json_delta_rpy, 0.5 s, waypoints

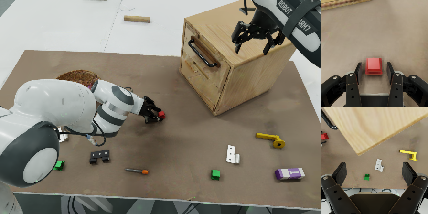R 560 -271 387, 2 3 -100, -1 -100 -3, 88. L 543 27 16, 15 -69 -71, -98 -21 0, 51. Camera -2 -3 862, 57 3 -82, 5 -100 0

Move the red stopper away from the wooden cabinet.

{"left": {"position": {"x": 1.6, "y": -1.1, "z": 0.5}, "rotation": {"roll": -0.1, "pitch": -0.1, "yaw": 0.0}, "grip": 0.50}}
